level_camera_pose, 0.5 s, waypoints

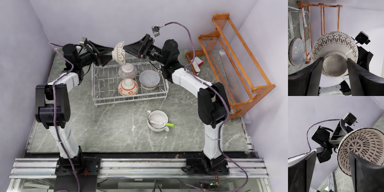R -48 631 631, -89 -16 42, 12 80 58, 64. L -133 695 662, 78 0 62, 0 -100 1, 48. Camera 967, 3 85 52, 100 -4 0
R488658408411484542512580558064 L467674416578500562500400501048

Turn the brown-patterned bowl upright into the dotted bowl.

R486662409411485543514582556064 L467674416578500562500400501002
